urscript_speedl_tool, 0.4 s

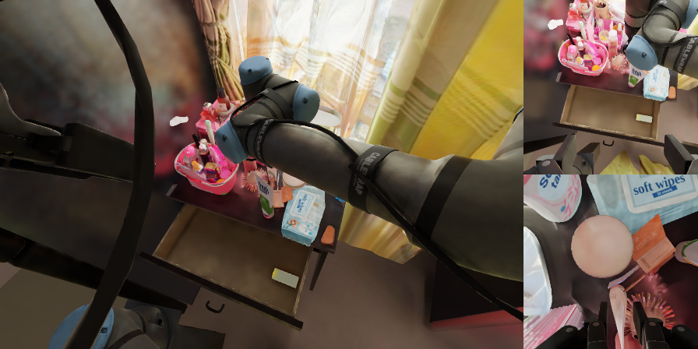R -22 589 478, 7 100 -6, -62 0 -79, 30. L -176 184 151, 9 91 42, 98 0 -20, 88. Camera 696, -8 81 59, 100 10 0

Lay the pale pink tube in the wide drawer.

speedl(in_tool([0.001, 0.000, 0.005, 0.00, 0.00, 0.00]), a=5) # right
rq_move(223) # right
speedl(in_tool([0.000, 0.000, 0.000, 0.00, 0.00, 0.00]), a=5) # left
rq_move(0) # left
